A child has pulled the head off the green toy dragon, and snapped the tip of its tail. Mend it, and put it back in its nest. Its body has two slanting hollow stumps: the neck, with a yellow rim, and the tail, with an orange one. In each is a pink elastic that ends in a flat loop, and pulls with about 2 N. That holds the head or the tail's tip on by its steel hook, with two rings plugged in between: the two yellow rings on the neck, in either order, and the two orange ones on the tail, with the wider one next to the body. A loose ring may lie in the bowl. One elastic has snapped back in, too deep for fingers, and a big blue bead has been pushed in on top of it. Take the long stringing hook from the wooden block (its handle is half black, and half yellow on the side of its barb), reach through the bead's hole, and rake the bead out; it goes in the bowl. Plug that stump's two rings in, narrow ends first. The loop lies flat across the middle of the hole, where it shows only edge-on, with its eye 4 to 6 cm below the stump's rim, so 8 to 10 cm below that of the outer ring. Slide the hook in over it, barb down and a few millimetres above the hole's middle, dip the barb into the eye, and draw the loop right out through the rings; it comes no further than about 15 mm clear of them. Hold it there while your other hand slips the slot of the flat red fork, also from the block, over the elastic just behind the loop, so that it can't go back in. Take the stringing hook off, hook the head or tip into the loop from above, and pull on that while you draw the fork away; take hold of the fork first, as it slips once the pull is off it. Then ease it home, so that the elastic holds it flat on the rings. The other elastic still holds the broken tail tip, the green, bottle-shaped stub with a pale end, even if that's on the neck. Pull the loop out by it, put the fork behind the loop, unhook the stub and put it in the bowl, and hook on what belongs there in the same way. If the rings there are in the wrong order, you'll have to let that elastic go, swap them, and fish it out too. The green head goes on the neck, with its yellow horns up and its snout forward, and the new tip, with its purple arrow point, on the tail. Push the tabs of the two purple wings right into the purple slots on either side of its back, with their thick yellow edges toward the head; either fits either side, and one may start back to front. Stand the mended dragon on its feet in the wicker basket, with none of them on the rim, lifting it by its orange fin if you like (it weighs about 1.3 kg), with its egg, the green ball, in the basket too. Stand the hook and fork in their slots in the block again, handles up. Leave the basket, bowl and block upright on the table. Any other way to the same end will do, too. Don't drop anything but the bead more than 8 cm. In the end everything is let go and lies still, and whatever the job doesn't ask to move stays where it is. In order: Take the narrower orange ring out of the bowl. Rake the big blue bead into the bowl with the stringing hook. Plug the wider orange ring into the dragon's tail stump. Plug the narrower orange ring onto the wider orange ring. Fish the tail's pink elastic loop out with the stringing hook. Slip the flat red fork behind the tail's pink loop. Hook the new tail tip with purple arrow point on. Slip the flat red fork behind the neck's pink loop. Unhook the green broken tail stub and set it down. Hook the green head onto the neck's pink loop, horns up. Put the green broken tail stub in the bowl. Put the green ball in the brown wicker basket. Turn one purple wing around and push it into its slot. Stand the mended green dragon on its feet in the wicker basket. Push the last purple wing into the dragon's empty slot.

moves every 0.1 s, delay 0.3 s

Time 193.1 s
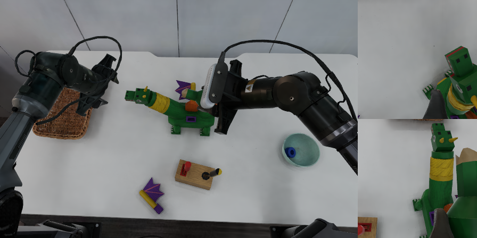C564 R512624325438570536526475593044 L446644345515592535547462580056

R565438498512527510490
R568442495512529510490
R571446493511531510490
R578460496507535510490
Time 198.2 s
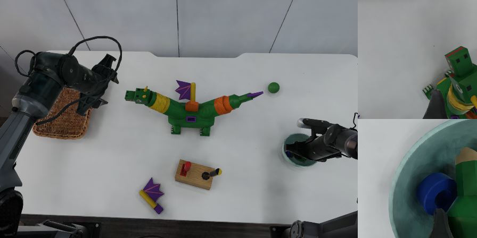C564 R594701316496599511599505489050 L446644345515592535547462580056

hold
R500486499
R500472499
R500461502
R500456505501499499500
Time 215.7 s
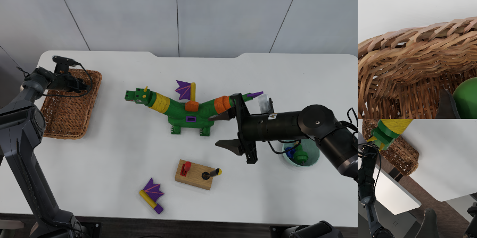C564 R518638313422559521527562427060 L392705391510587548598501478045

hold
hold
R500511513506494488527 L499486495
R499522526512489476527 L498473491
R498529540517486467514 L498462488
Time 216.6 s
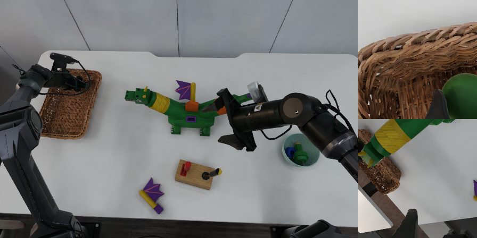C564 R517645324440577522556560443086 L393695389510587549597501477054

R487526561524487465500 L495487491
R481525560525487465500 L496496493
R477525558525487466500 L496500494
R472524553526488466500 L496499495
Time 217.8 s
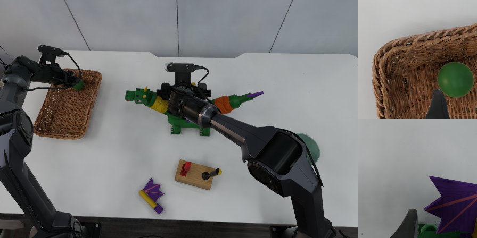C564 R496672365502576565600499499086 L392685385510587548597501477054

R503498503
R502498502
R502499501
R502500501
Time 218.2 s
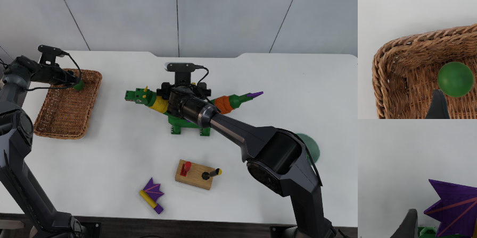C564 R496671365502575566600498499086 L392685385510587548597501477054

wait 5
R502505504
R503509508499501500500
R504512511
R503513512
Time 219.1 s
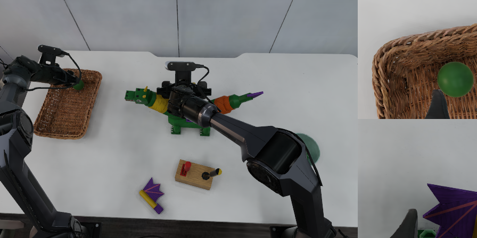C564 R497671366503575566600498498086 L392685385510587548597501477054

R500511510
R498509509
R497507507
R496505506
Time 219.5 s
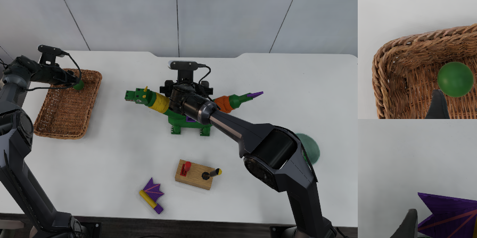C564 R499675369505575565600497495086 L392685385510587548597501477054

R496503505
R496501503
R496500502
R496499501
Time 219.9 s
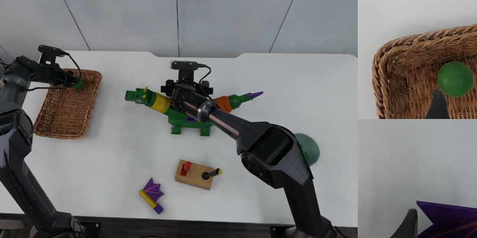C564 R499678371505576565600498495086 L392685385510587548597501477054

R496499501
R497499501
R497499500
hold
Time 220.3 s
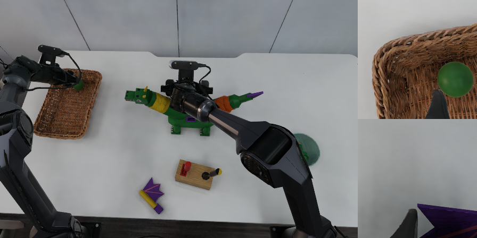C564 R499678372505576565600498495086 L392685385510587548597501477054

hold
hold
hold
R500500500500500499460
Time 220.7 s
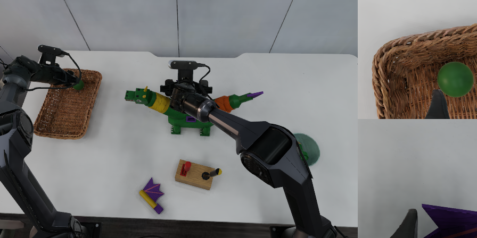C564 R499678372504575566600498496086 L392685385510587548597501477054

R500500500500500499460
R501500500500501499460
R501501500500501499460
R502501500500501499460
R501500500500501500460
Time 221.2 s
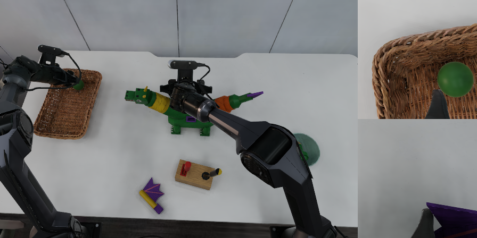C564 R498678372504575566600498497064 L392685385510587548597501477054

R500499499502500500490
R499497499504500501490
R499496499505499501490
R499495499505499501490
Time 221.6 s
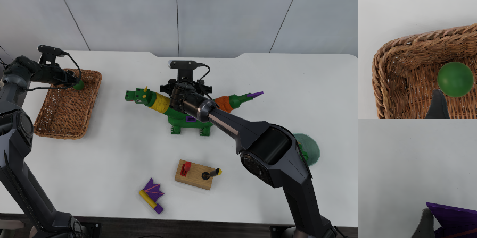C564 R499678372504575566600498496064 L392685385510587548597501477054

R499496499504499501490
R499496500
R499496500
R498497500
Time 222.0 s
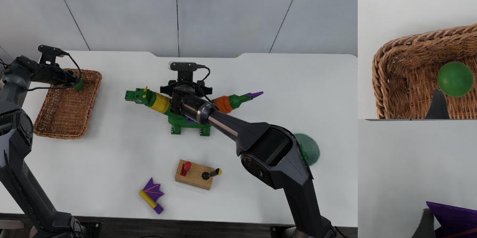C564 R499677372505572569600497496064 L392685385510587548597501477054

R498497500
R498497500
R499497500
R499497500
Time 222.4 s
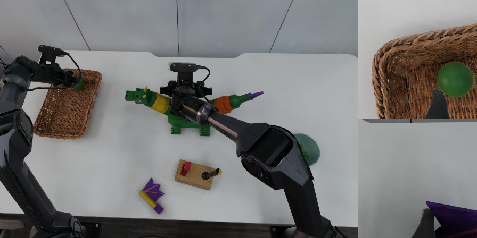C564 R499677372504572570600497496063 L392685385510587548597501477054

R499497500
R499497500
R499498500
hold
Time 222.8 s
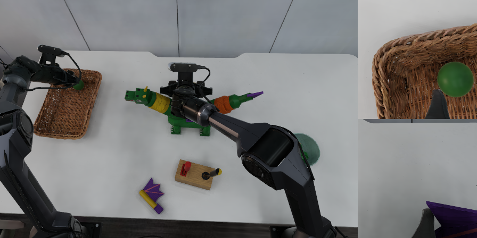C564 R499677372504571570600498497063 L392685385510587548597501477054

R500497502
R501496503
R502495505
R501494506
R501493506
R500492506
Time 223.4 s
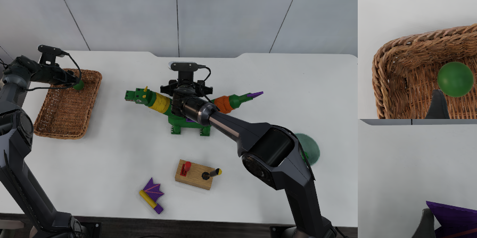C564 R499676372504571570600498497063 L392685385510587548597501477054

R501495505
R501496504
R501497504
R502498503
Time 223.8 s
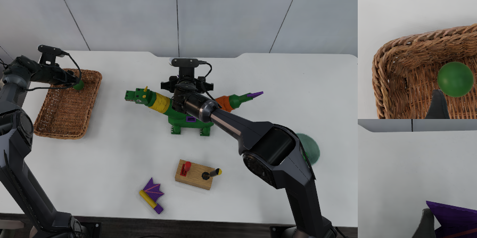C564 R499674374503571571600499497063 L392685385510587548597501477054

R503499504497501498490
R504501504497501497490
R505503503497501497490
R506508501497501496490
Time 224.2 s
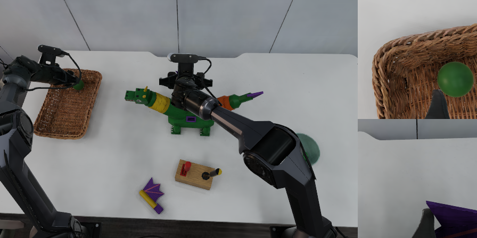C564 R498670376500570572600501498063 L392685385510587548597501477054

R505511499497501497490
R504511499497501497490
R504511499497501497490
R504511499497501497490
